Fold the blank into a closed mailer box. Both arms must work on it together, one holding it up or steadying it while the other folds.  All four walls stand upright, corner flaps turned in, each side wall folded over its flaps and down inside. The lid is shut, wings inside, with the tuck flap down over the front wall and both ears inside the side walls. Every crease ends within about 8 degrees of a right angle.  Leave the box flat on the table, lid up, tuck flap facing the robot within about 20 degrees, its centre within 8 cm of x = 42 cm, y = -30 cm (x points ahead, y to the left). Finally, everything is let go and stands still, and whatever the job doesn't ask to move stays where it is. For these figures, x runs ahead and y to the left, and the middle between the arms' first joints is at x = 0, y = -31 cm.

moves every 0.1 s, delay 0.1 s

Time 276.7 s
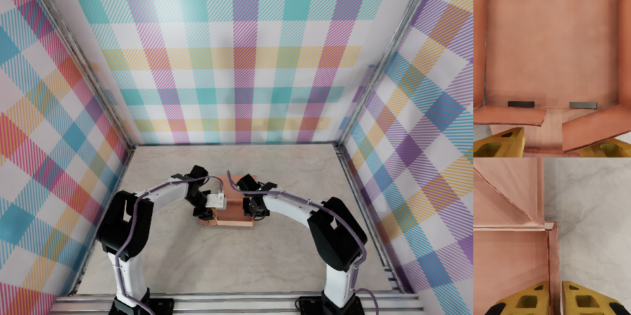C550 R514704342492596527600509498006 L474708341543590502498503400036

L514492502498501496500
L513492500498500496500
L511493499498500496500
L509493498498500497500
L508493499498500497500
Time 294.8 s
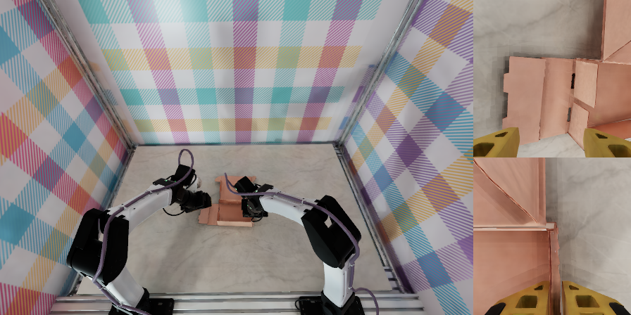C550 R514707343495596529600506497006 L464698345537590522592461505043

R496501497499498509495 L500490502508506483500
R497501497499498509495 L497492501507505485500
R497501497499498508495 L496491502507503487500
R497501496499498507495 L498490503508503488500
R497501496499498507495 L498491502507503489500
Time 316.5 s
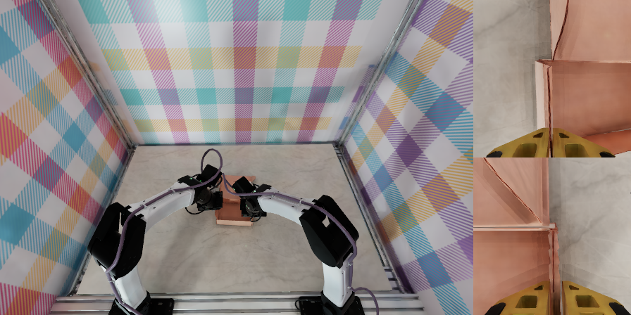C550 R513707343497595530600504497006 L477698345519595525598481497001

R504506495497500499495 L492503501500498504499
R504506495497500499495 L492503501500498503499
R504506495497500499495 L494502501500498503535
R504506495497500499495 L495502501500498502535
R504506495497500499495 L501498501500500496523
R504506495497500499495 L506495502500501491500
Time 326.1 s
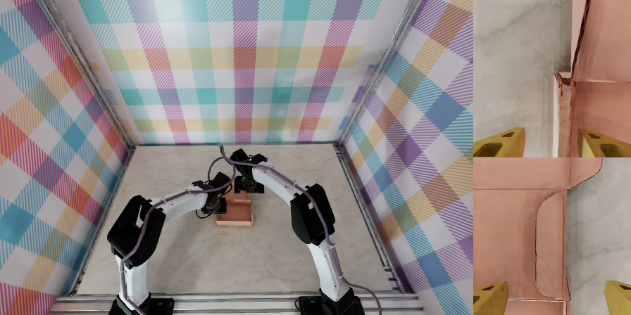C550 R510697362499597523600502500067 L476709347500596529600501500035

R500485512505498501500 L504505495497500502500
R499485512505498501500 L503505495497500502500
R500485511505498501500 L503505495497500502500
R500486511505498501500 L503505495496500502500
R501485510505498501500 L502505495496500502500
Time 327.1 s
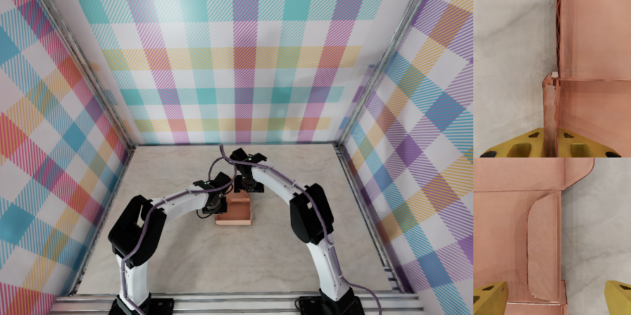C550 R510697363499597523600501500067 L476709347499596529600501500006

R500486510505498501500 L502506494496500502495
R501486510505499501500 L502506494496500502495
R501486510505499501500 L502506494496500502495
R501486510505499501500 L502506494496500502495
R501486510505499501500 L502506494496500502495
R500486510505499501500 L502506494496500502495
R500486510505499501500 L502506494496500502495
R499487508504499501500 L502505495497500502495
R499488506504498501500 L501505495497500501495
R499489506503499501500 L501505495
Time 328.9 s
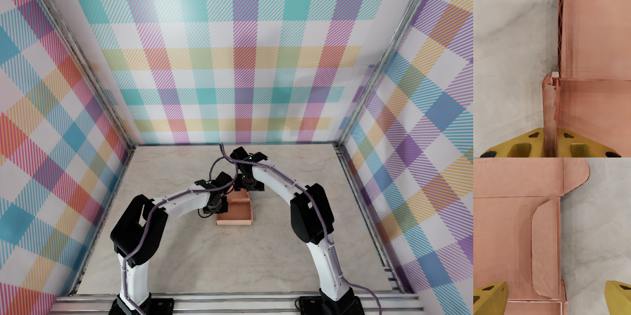C550 R510696365499597525600501501067 L477709347497596528600502501006

R500492503 L500505495
R500493502 L500505496
R500494501 L499505496
R500494501 L499505496
R500494501 L499505496
R500494501 L499505496
R500494501 L499505496
R500494501 L499505496
R500494500 L499505496
R499494500 L499505496
R499494500 L499504496
R499494500 L499505496
R499494500 L499505496
R499494500 L499505496
R498499502499500502500 L499505496
R497504503497500502500 L499504496
R497509505496500503500 L499504496
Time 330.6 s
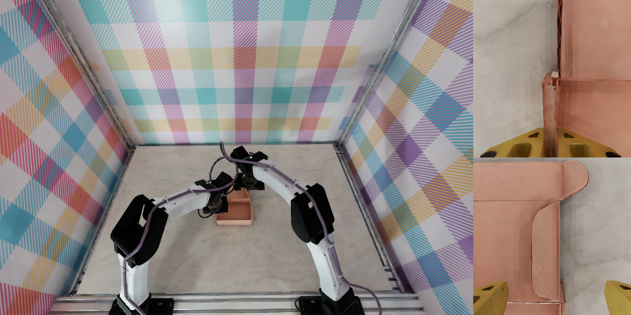C550 R510695365499597525600501502067 L477709347497596528600503501006

R496519503494499502500 L499505496
R497528500491499501500 L499505496
R495529500490499501500 L499505496
R495522498492499502500 L499505496
R497514495494499502500 L499504496
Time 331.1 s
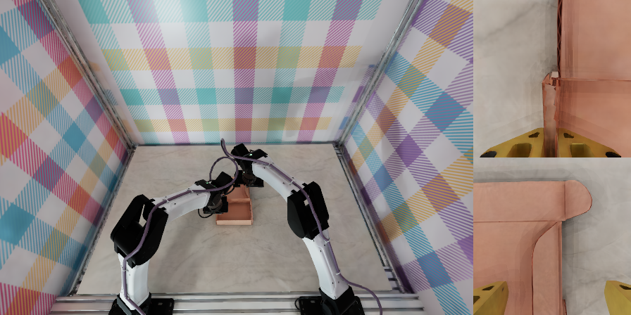C550 R510698371498597525600502501067 L477709347497596528600503501006

R498509493495499501463 L499504496
R497509492495499501463 L499504496
R497509492495499501478 L499504496
R497508493496499501500 L499505496
R497508493496499501500 L499504496
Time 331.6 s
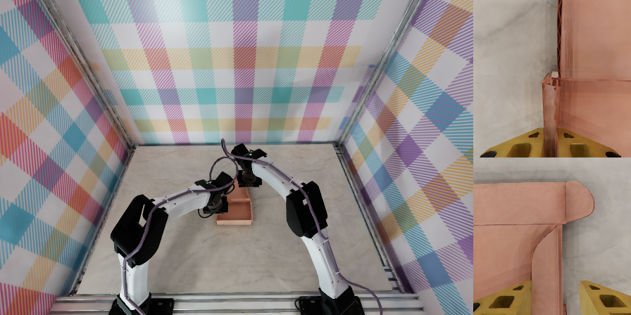C550 R510699371498597524600502501030 L477709347497596528600503501006

R497508493495499501500 L499504496
R496508492495499501500 L499504496
R496508492495499501500 L499504496
R497510492495499501470 L499505496
R497510492495499501470 L499504496
R497510492495499501488 L499504496
R497510492496499501500 L499504496
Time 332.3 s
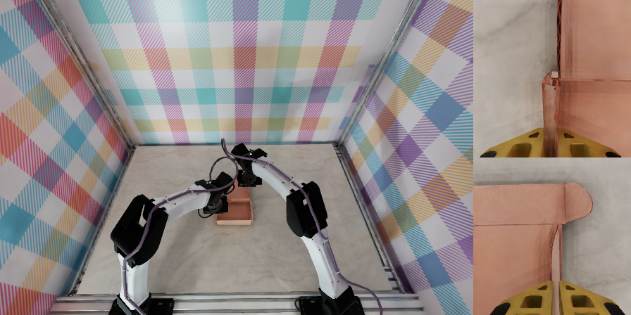C550 R510698371498597524600502501002 L477709347497596528600503501006

R497510492496499501500 L499504496
R496510492495499501500 L499504496
R496510492495499501499 L499504496498500501531
R496510492495499502499 L499504496498500501531
R496510492495499501499 L499503497499500501521
R496510492495499501499 L499495502
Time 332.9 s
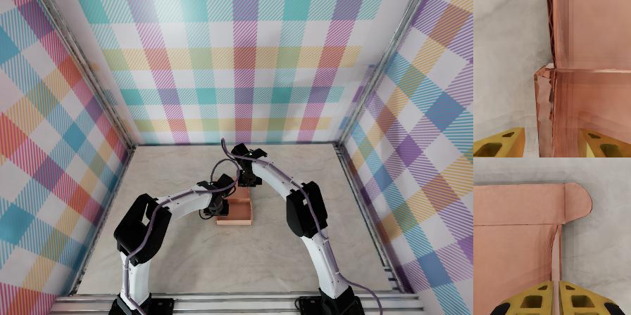C550 R510698371498597524600502501002 L477712345496597525600504500035

R497510492496499501499 L498491505503499498500
R497510492496499501499 L498491505503499498500
R496510492495499501499 L499491504502499498500
R496510492495499501499 L499491503
R496510492495499501499 L499481502501499494500
R496510492495499501499 L499470501500499491500
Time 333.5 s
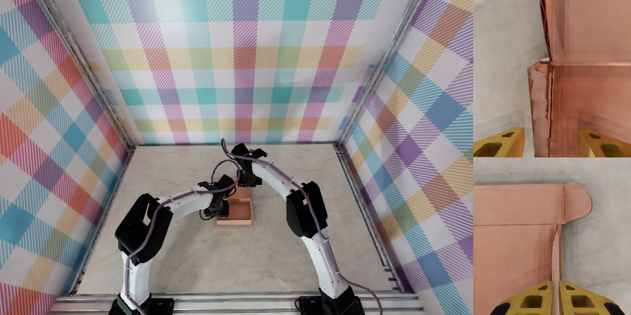C550 R510698371498597524600502501002 L478713344497597523600504499035

R496510492495499501499 L498459502501499488500
R496510492495499501499 L498448504503499486500
R497510493496499501499 L496438510506498485500
R498509494496499501499 L495436513508498485500
R499509495497499501499 L498448514508499488500
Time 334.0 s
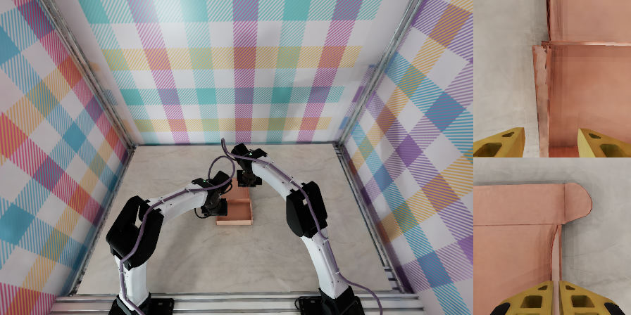C550 R510699371497597523600503501002 L478706342506598519600494500035

R499509495497499501499 L501459514508500490500
R498509495497499500499 L495464511508506489522
R499509495 L488463509509511486522
R500509496 L479460508510514484513
R500509496 L475461505510517484500
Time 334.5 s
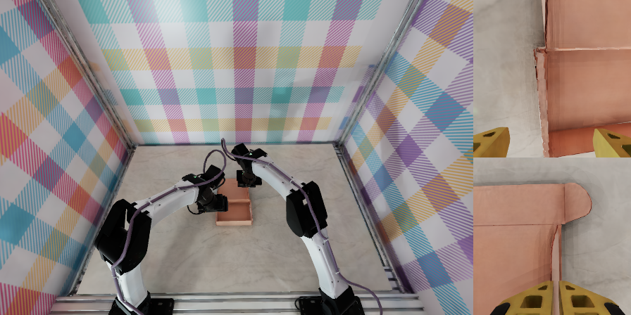C550 R509699370496597523600504501002 L476700342516597517599484497056

R500509496 L478463505511519484500
R500509496 L480465504511520484500
R501508496 L481467501511520485500
R501509496 L483468500511519486500
R500509496 L486470498510516488500
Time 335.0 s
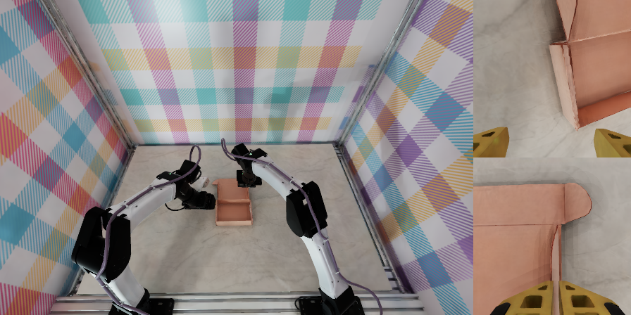C550 R509699370496597523600504502002 L466694342534593515593469480057

R500509496 L488472500510513491500
R500508496 L489475500510511493500
R501509496 L488476502510509494500
R501508496 L488475503510507495500
R500509496 L488475504510506495500
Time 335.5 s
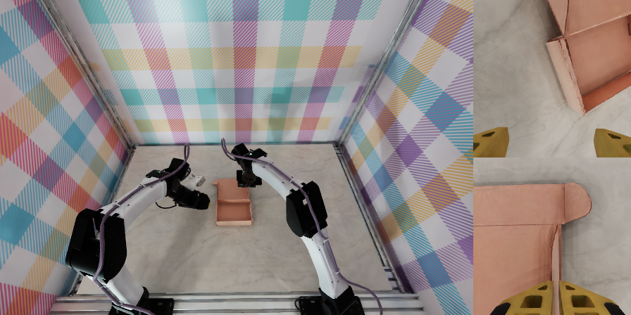C550 R509699370496597523600504502002 L462692342542590512587464468057

R500508496 L488475504511506495500
R500509496 L489474505511505495500
R501508496 L491475505511504496500
R501508496 L494475504510503496500
R501508496 L496476503509502496500
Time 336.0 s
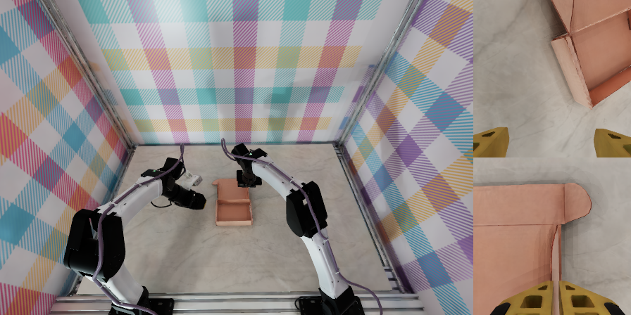C550 R509699370496597523600504502002 L460691343544589512585463463057

R500509496 L496476503509501496500
R500509496 L495476504509501497500
R500508496 L495476504509500497500
R501508496 L495476504509500497500
R501508496 L495476504509500497500
R501508496 L495477504508500497500
R501508496 L495477504508500497500
R501508496 L495477504508500497500
R501508496 L495477504509500497500
R501508496 L495477505509500497500
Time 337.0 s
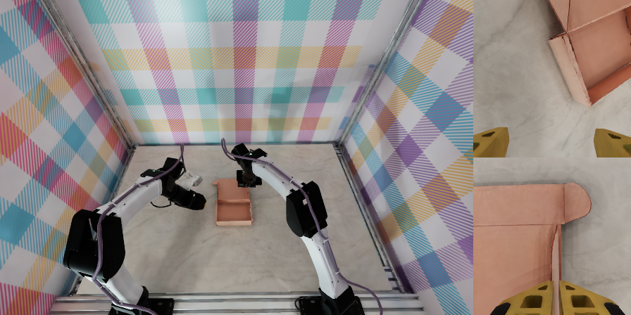C550 R509699370496597523600504502002 L460691342544589512585463462057

R501508496 L496479504508500497500
R501508497 L498483503506501497500
R501508497 L498485503506501497500
R501508496 L497485503506500497500
R501508496 L497485504506500498500
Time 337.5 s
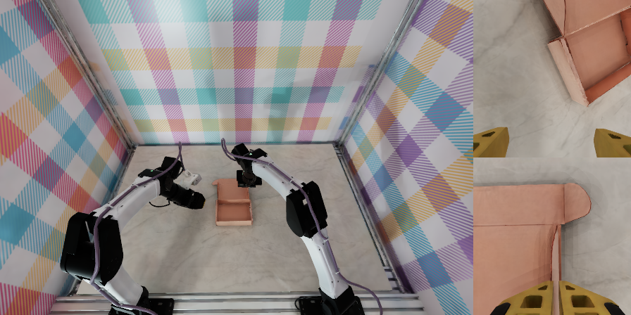C550 R509699370496597523600504502002 L459689342545588514584463461057

R501508497 L497486504506500498500
R501508497 L497486503506500498500
R501508496 L497486503506500498500
R501508496 L497486504506500498500
R501508496 L497486503506500498500
R501508497 L497485503506500498500
R501508497 L497486503506500498500
R501504494497500499499 L497486503506500498500
R500500492496500498499 L497486503506500498500
R499496493497500499499 L497486503506500498500
R497491494 L497486503506500498500
R497490496 L498487503505500498500
R495489499501501500499 L499492501503500498500
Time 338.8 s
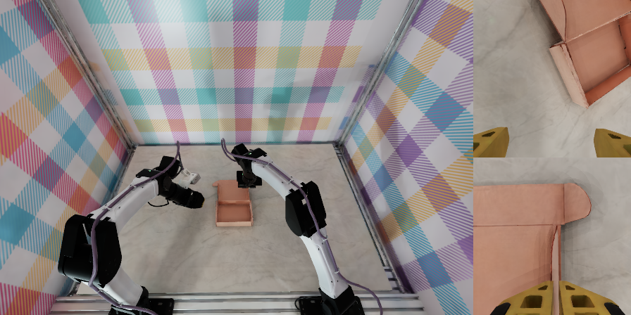C550 R509699369497598520600503502002 L459687343546588516584463460057

R495489501502501501540 L500498500
R495488501503501501540
R495488501503501501532
R495488502503501501506
R495488502503501501500
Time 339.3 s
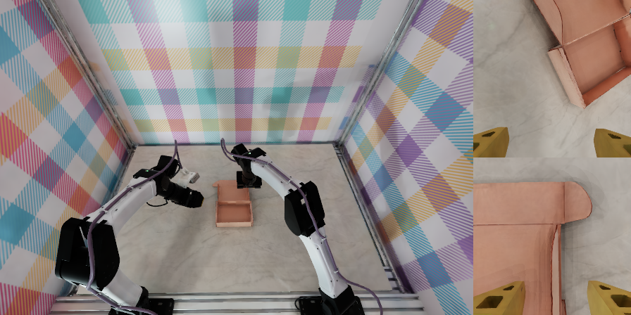C550 R509700369498598518600502502044 L459685343547587517584463460057

R495488502503501501500
R495488503503501502500
R495488503504501502500
R496490501503501501500
R497490500502501501500
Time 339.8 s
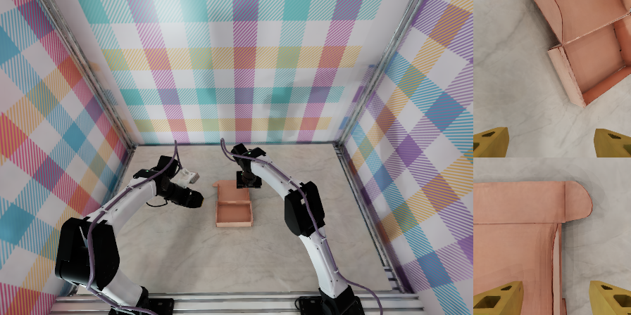C550 R509699369497598518600502502045 L459685343547587517584463460057

R498495498499500500500
R499499496496500500500
R498499496496500500500
R499502496495500500500
R500502496495500499500
R500501498495500499500
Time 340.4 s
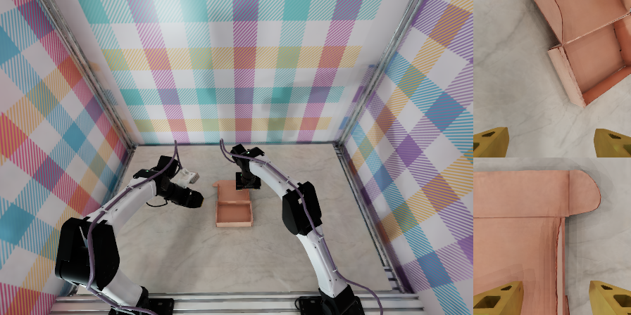C550 R508701367498599512600502502045 L459685343547587517584463460057

R501501500496499500500
R501501501
R501501502
R500499503
R500497503
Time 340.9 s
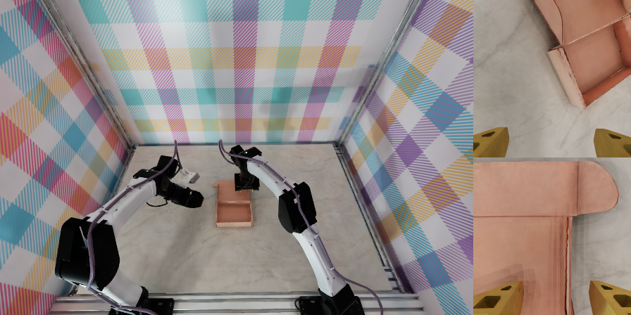C550 R507704367498600508600502503045 L459685343547586518583463460057

R501495502
R501494503
R501493503
R501493503
R501494502
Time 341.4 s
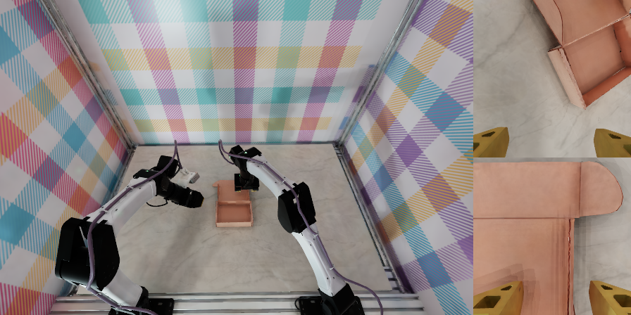C550 R507704367498600507600502503045 L459685343547586518583463459057

R501495502
R501495502
R501495502
R502495502
R502495502
R502495502
R501495502
R501495502
R501495502
R502495502
R502495502
R501495502
R501495502
R501495502
R501495502
R501495502
R501495502
R501496502
R501496502
R504495503500499500500
R506493504
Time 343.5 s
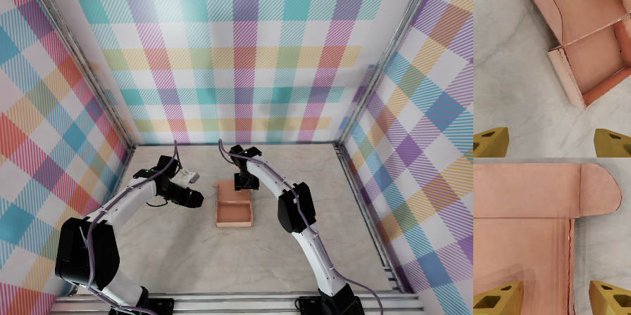C550 R507704367498600508600502503045 L459685343547586518583463459057

R507493504
R507494504
R505496503
R501498501
R498500499
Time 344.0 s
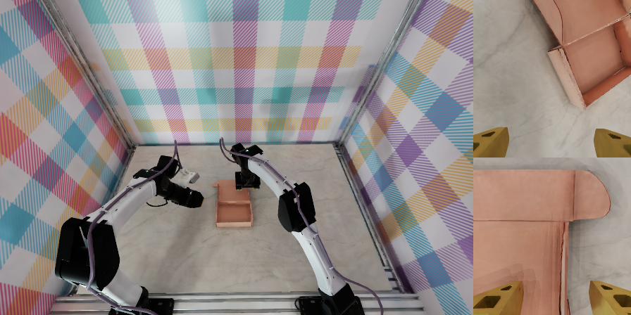C550 R508703368498600507600502504045 L459685343547586518583463459057

R497501498
R498501498
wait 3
R502501500
R505500502
R504499502
R503497503
R499497502
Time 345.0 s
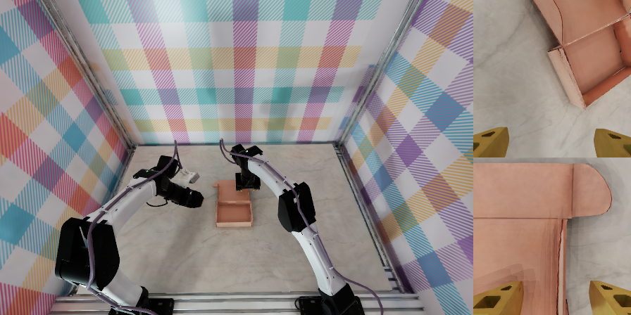C550 R509704367499600506600501504045 L459685343547586518583463459057

R495494503
R495493504503500501500
R497493505503501501500
R497493505503501501500
R497493505503501501500
R497493505503501501500
R497493505503500501500
R497494504
R498496503
R498497502
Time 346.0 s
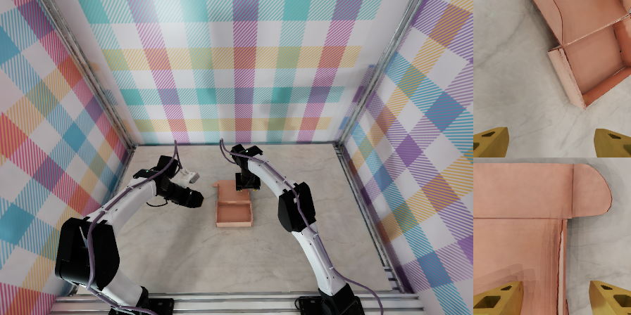C550 R508704368499600506600501504045 L459685343547586518583463459057

R498497502
R498497502
R498497502
R498497502
R498497502
R498497502
R498497502
R498497502
R498497502
R498497502
R499497502
R499497502
R499497502
R499497502
R499497502
R499497502
R503497502501503500479
R507497503501506499479
R507497502501506500463
R506497502501504500475
R506497501501503500491
